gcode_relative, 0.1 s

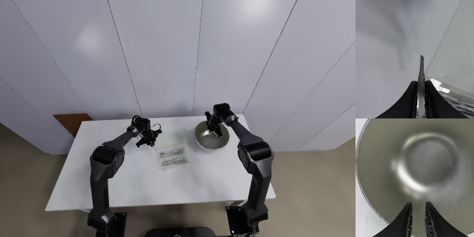R 434 -207 147, 17 7 -98, -91 -37 -19, 13. L 392 142 78, -2 -8 -100, 56 -83 6, 6. Camera -85 -7 913, 62 -1 -78, -4 -100 -1

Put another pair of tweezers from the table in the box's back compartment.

T1 G91 G1 X0.4 Y-2.1 Z-2.4 A-0.4 B0.3 C0.6 S11.6
T2 G91 G1 X-3.2 Y-5.0 Z0.1 A-0.5 B0.6 C3.6 S0.0
